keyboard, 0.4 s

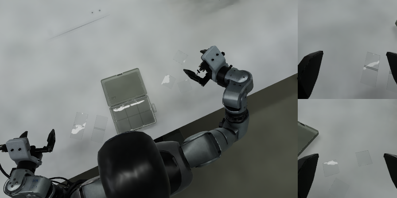R 158 672 200, -61 60 52, 68 5 73, 82. L -349 681 -36, -4 60 80, 100 -3 7, 82. Camera 864, 1 99 11, 100 -1 0

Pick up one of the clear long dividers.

L> d14 f35 w2 k4 e4 j1 x17
